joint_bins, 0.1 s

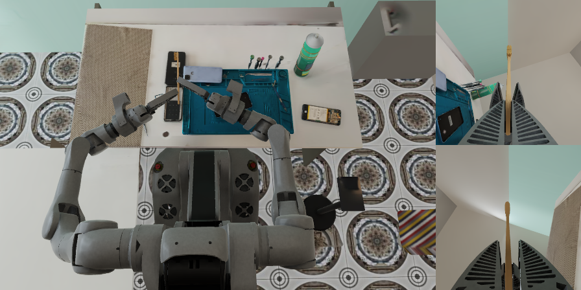R joints -77 -11 -3 -87 75 -54 31, 564 66 222, 46 87 18, 35 1 -94, 34. L joints 83 41 8 -84 -94 48 -45, 527 95 209, 47 -87 17, -34 0 94, 9. Camera -6 -43 1244, 31 -1 -95, -2 -100 1

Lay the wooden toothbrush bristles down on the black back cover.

128 128 128 128 128 128 127 72 128 128 128 128 128 128 128 6
